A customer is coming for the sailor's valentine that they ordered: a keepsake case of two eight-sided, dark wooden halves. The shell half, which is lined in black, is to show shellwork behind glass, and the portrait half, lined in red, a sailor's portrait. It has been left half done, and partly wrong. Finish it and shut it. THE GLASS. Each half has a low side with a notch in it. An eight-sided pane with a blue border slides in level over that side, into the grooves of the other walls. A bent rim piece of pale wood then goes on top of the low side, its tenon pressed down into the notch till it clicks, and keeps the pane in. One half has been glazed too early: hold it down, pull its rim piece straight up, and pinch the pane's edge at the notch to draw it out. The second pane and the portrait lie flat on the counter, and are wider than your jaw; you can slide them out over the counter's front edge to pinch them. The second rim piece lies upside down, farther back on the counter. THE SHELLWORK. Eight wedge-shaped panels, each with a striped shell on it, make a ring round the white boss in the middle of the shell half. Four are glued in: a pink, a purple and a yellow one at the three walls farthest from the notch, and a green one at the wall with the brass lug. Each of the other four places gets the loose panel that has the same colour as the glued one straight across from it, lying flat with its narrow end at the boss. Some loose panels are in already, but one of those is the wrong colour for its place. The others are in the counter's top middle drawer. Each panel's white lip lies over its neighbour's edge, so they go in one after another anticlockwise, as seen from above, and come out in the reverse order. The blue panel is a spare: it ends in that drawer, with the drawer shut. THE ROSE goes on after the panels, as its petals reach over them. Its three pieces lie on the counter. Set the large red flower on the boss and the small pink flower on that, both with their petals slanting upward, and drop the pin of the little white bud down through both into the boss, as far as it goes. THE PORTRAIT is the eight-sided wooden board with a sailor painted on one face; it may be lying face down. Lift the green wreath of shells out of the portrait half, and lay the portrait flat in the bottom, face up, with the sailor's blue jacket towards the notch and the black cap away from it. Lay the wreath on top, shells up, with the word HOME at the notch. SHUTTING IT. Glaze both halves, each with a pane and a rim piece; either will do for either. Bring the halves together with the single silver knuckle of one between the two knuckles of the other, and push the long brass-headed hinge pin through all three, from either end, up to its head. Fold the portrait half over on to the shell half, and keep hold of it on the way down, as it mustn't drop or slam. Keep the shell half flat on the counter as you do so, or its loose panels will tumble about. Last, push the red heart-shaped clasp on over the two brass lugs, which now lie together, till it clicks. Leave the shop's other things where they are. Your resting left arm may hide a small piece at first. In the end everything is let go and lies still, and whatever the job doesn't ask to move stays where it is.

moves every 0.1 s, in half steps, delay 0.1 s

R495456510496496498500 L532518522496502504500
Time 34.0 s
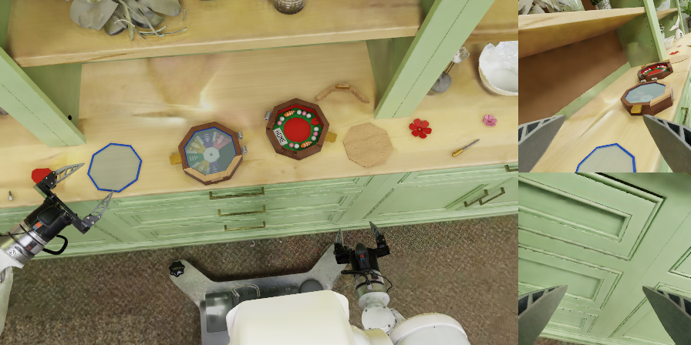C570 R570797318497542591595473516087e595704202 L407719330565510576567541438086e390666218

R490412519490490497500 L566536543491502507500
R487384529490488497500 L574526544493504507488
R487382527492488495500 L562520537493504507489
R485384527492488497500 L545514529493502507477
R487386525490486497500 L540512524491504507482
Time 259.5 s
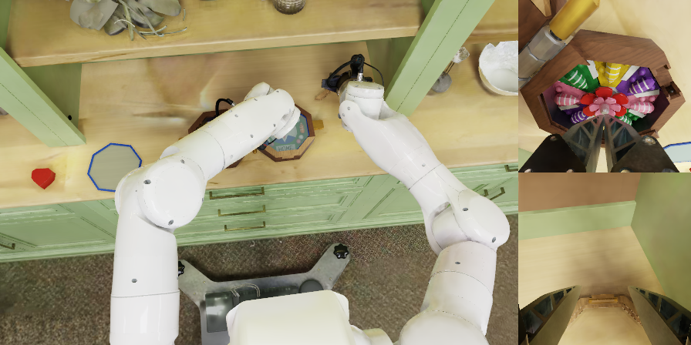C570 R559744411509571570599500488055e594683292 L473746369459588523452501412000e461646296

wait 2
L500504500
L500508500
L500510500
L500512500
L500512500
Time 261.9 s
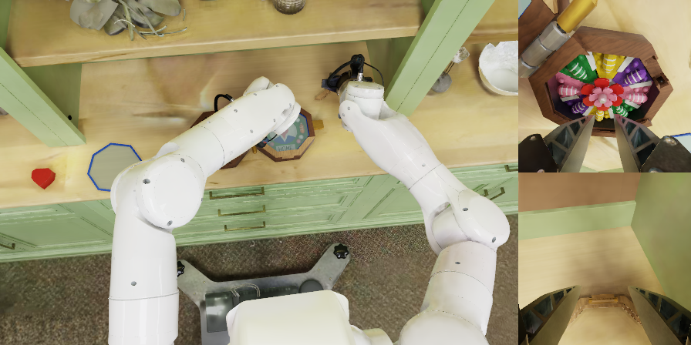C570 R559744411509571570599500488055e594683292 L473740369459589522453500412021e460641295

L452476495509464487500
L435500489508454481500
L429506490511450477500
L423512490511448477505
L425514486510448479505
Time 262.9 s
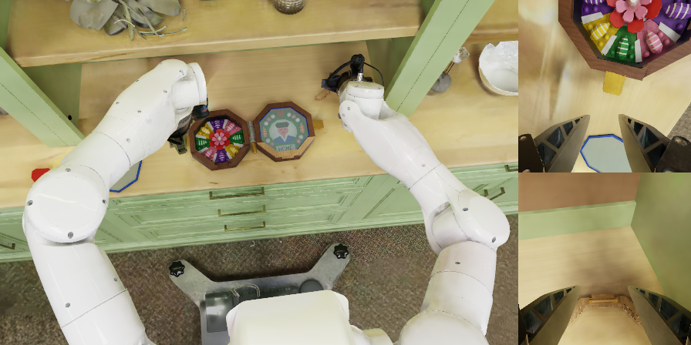C570 R559744411509571570599500488055e594683292 L441738364478597512538520410032e428640287

L427508486511446477500e438516461
L425506486510446479500e446504460
L421502485510448481500
L419504487510448479500
L417508487510446479500
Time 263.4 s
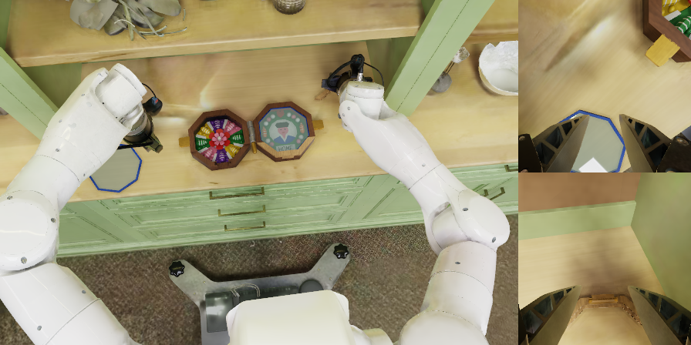C570 R559744411509571570599500488055e594683292 L423739361493599515578515440033e413643277

L417518487510446481500
L421522487508450483500
L435526485506458485500
L447522488506466487500
L467516492505478490500e489496487
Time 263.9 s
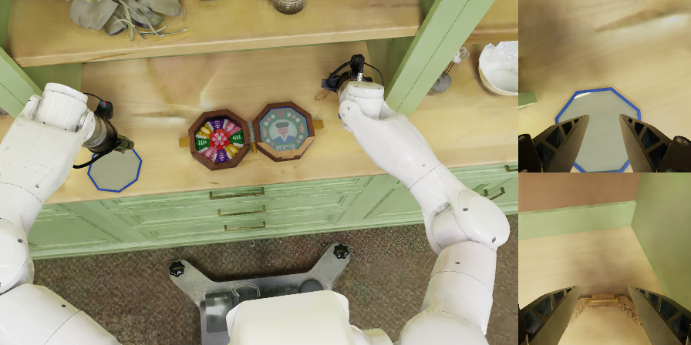C570 R559744411509571570599500488055e594683292 L406743359501598522598503479033e404646269

L474510495503486494500e498486496
L483504494500494500500
L492502499
hold
hold
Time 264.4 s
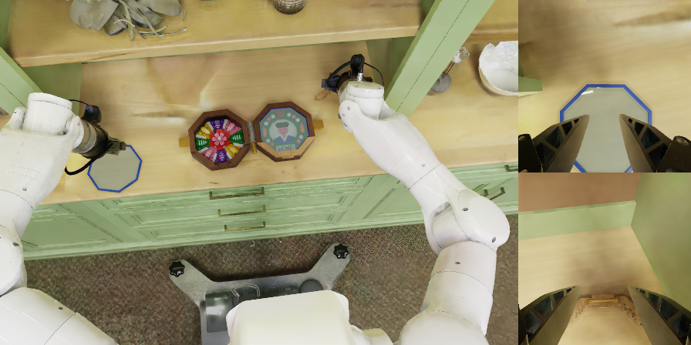C570 R559744411509571570599500488055e594683292 L402745358503597524599500488033e403646267

hold
L503514526506500501500
L506528553512498499500
L508526533506498499500
L506526533506500501500
L506530551510500499500e530516536
L508536533506500499500e529514531
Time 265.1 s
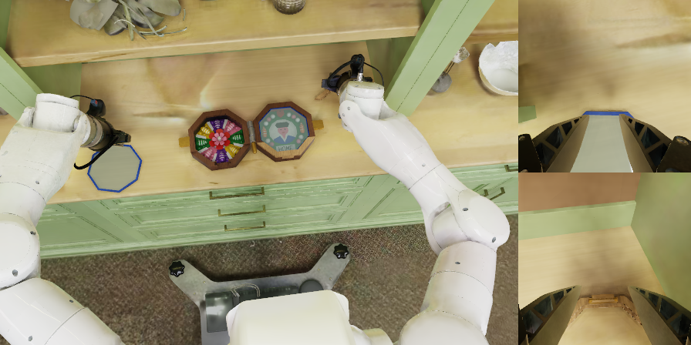C570 R559744411509571570599500488055e594683292 L404750368504595532599500488033e406649271

L499532508
L498528500
L500526500
L499518490
L498508482
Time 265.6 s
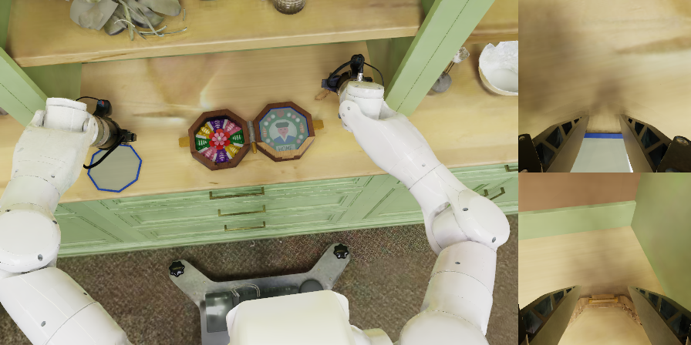C570 R559744411509571570599500488055e594683292 L404756371504594534599500488033e410652275

L497506470
L496506465
L496506459
L495506457
L494506459
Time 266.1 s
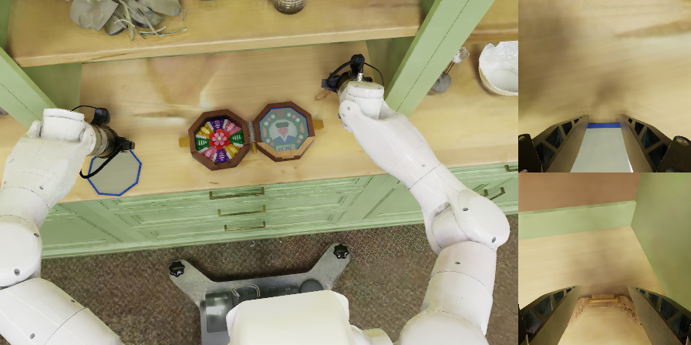C570 R559744411509571570599500488055e594683292 L403756365504594535599500488033e405650270

L496506463
L495506469e490486483
L496506479e497486494
L496506481
L498506480
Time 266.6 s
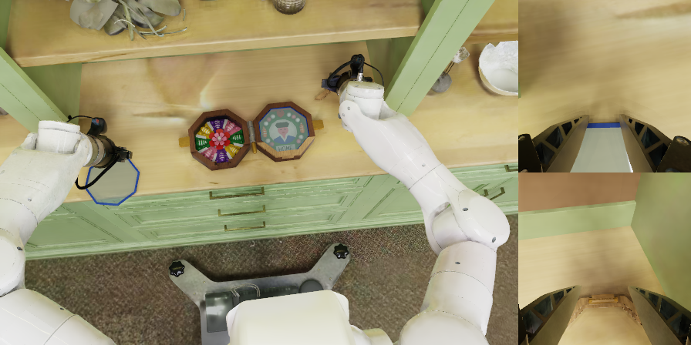C570 R559744411509571570599500488055e594683292 L403756359504594535599500488033e402647265

L498506478
L496506477
L496506479
L496506483
L497506490
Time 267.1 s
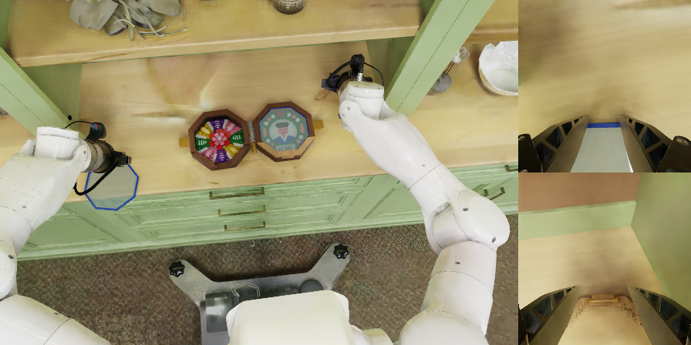C570 R559744411509571570599500488055e594683292 L403756356504594535599500488033e400647262

L497506494
L497506494
L497506494
L497506494
L499504494
L499504494
L499504494
L498486496
L498466496
L502440484504502504500
L505426468507504507500
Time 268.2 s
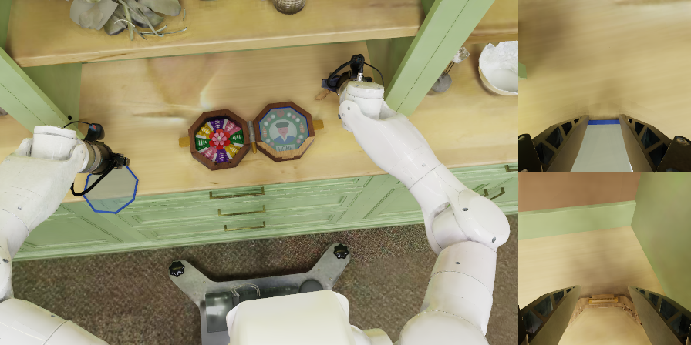C570 R559744411509571570599500488055e594683292 L402753353503594533599501488033e398645259

L512440463516512520500
L514454467526518537500
L526466465528522541500
L526468465529524543500
L524478464529524543495
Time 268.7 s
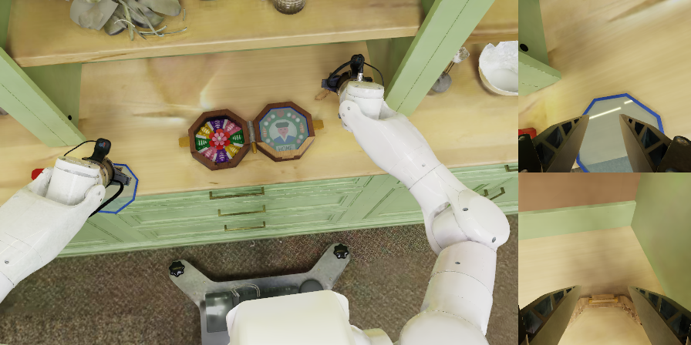C570 R559744411509571570599500488055e594683292 L403741344481585549592533478033e391645241

L526486463527522543495
L524494460527522543489
L525502458525524543492
L523508454523522545494
L521510456525522545500
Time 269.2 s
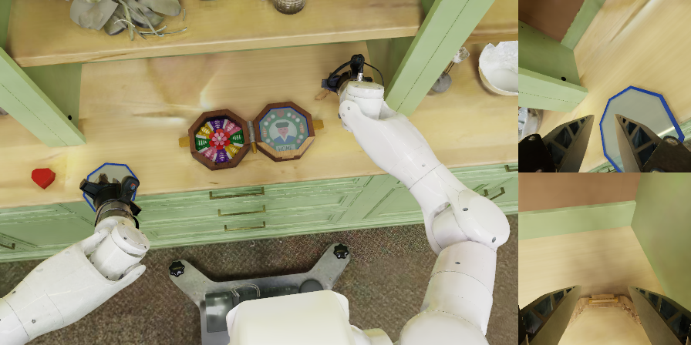C570 R559744411509571570599500488055e594683292 L406736335463555575563574476022e390652233

L525530456525524545500
L521550454523524547500
L521574456521524547500
L522586460521524545500e521650474
L514578461520518538500e519644420
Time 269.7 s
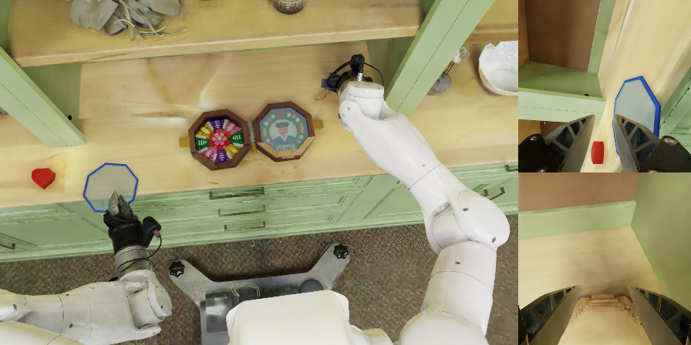C570 R559744411509571570599500488055e594683292 L412744326465519592523597489020e394665247

L502566462520512538500e526628412
L492554465515508530500e524592430
L491542471508504519500e521558456
L493520487503500508500
hold
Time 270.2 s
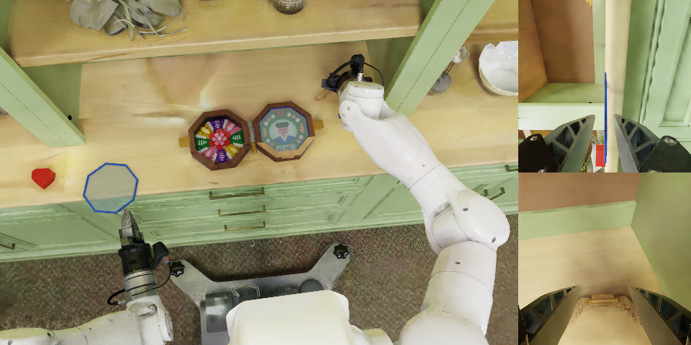C570 R559744411509571570599500488055e594683292 L413756320472501596500600499020e398687234

L500496504
L498496504
L498496504
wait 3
R500512500 L492500517
R498524500500498500500 L487500531
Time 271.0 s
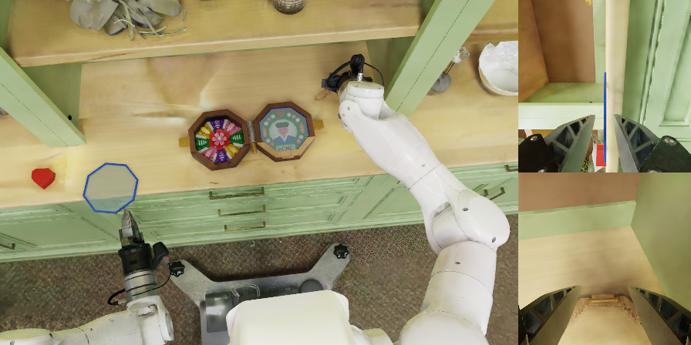C570 R559744411509571570599500488055e593683292 L413756320472500596499600500020e398688234

R500524498 L489496525
R500526498500498498500 L496498514e500504484
R500524502 L499500508e500506478
R500526498498498500500 L494502501
R500520500 L496502500
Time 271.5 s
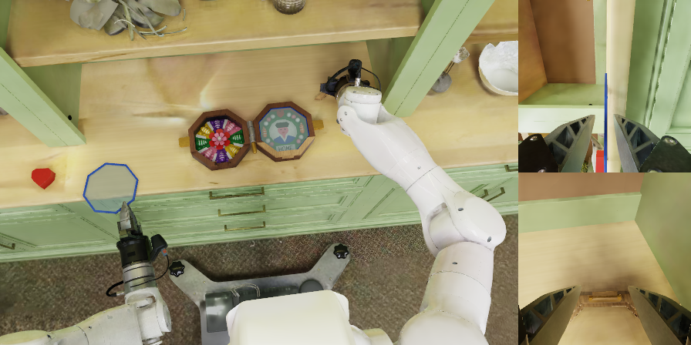C570 R558749411508570571599500489055e593684292 L411756325472500596500600500020e399688232

R502518500500498500500
R500518500
R502518498 Le500506480
R502514498 Le501506476
R498514498 L494502497
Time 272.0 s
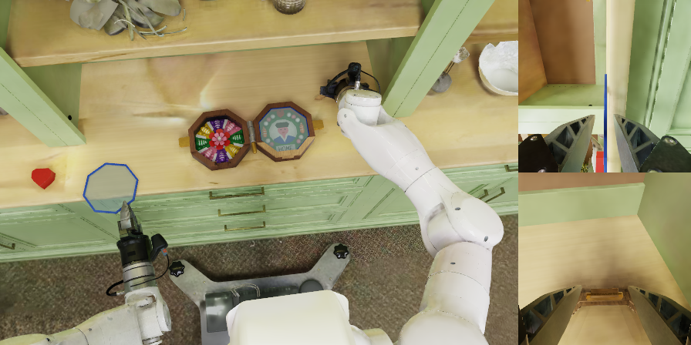C570 R558753412507571571600500490055e592685291 L411756325472500596500600500020e399689231

R500512500
R500508500500498498460 L500498502500500500480
R500504500500498498460 L500498502500500500480
R502504498500500500460 L502500500500500500492
R502502498500500500461
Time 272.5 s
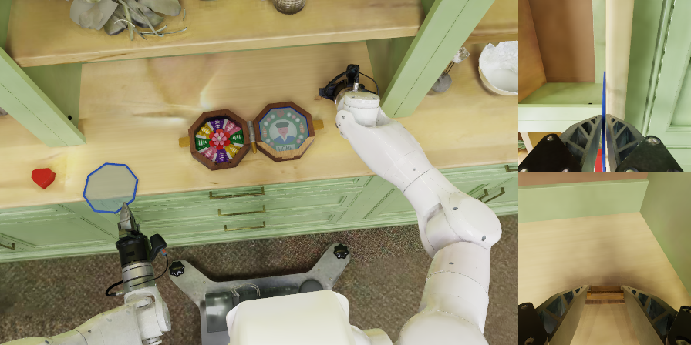C570 R558754412507570571600500491040e592685291 L411756325472500596499600500003e399689230

R502502498500500500462
R502502498500500500462
hold
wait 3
R494482495 L500468500
R487462493 L500436500
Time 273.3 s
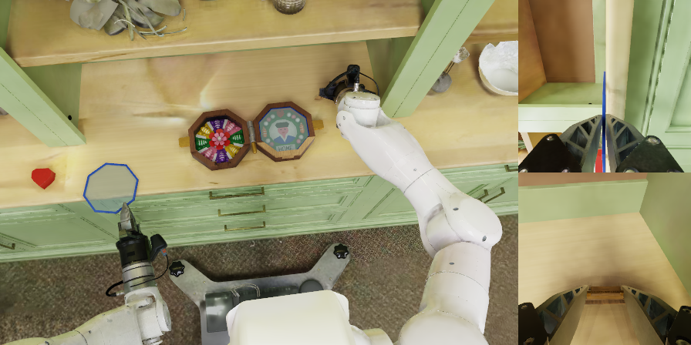C570 R558754411507570571600500491040e592685291 L411755325472500596500600499003e399688229

R467440488 L523434507502506500497
R455430485 L553452512502514500497
R458430465496498514490 L587476514500520498497e501502492
R467434448489496525490 L605488518500524500497e506516497
R490436428482498536490 L615494517500526498497
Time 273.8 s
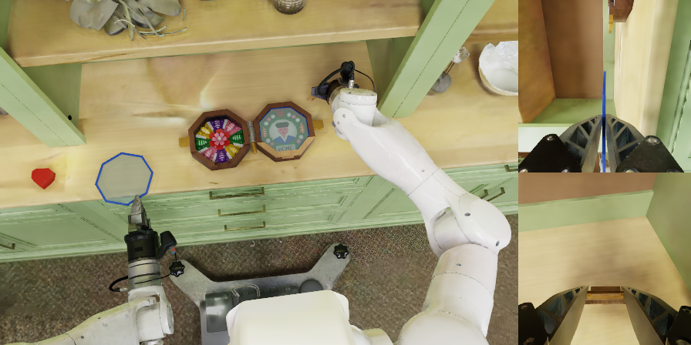C570 R550743403502574567599505491040e596684289 L425745327483500599499600499003e396683228

R493440413477498548490 L615494517500526498497
R504440410476498550490e571488437 L615494519502526500497
R504442408476498550490e567486435 L617494519502526500497
R502446408476498550490 L617494519500526500497
R506446412479498548490 L618492521500526498497
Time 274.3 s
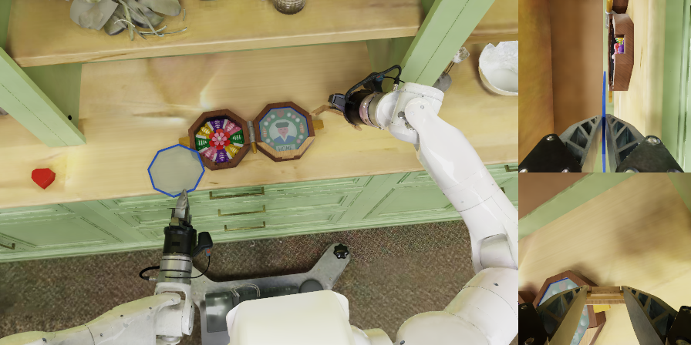C570 R548730379466581548588545488040e613679276 L455744331507501600499600499003e399689233

R506456426482500538490 L616492521502526498497
R507468438485500531490 L613494518502526498497e523526527
R503478458490498521490 L567512511502516500497e519524510
R505486476493498511490 L521526506
R499488492497500506490 L500524502
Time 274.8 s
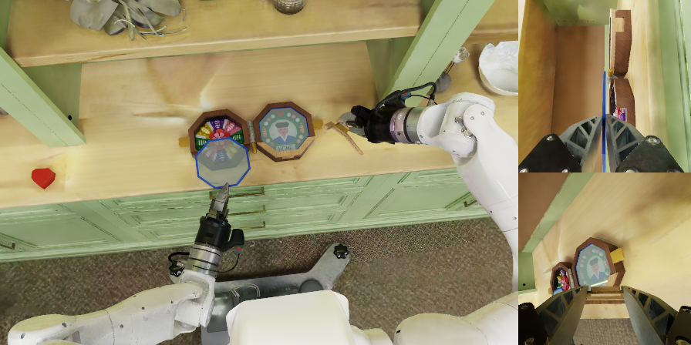C570 R548722363443574536572566480040e623672264 L479745335525500597500600500003e404694239

R502492502 L500506500
R500492502
R498492502
R498492504
R498492504
